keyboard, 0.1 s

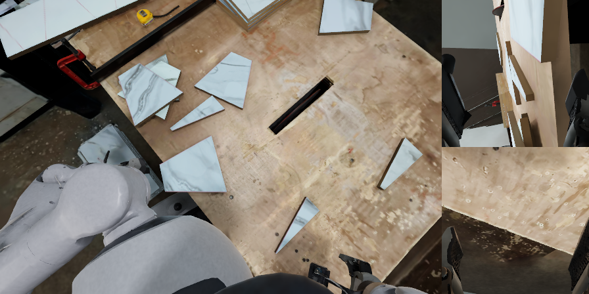R 327 604 -206, 9 100 -4, 30 1 95, 95. L -255 705 93, 97 21 13, -21 98 -2, 84. Camera 755, 0 97 24, 100 0 0

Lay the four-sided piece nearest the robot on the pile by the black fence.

R> x1 L> d5 f7 s9 e3 x15
